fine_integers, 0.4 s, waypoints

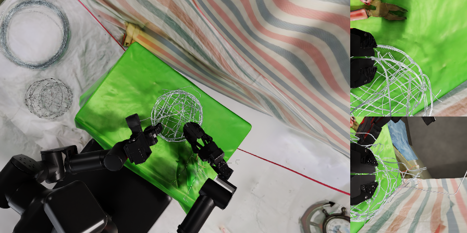R 467 -102 151, 26 94 -23, 95 -29 -14, 2. L 381 12 60, 44 6 -90, 75 -57 33, 3. Camera 420 -76 1493, 4 3 -100, 60 -80 0
46727,-10202,15133,-16518,-10841,-11679,215,38082,1209,6042,25716,13644,6377,347

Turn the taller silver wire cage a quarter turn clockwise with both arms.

46613,-10226,16573,-16511,-10819,-11628,0,38259,1264,7706,25667,13636,6414,0
